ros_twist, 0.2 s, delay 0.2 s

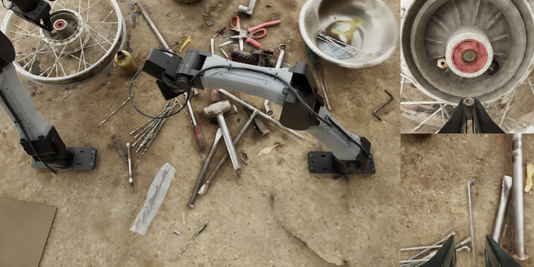R 229 97 71, 36 29 -89, 53 -84 -6, 29. L 415 515 120, -1 0 -100, -41 -91 1, 9. Camera -141 -11 767, 29 2 -96, 2 -100 -1

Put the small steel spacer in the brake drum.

right_twist: {linear: {x: 0.001, y: 0.006, z: -0.087}, angular: {x: -0.09, y: 0.03, z: 0.05}}
right_gripper: {position: 0.030}
left_twist: {linear: {x: -0.002, y: 0.005, z: -0.032}, angular: {x: 0.00, y: 0.00, z: 0.00}}
left_gripper: {position: 0.004}
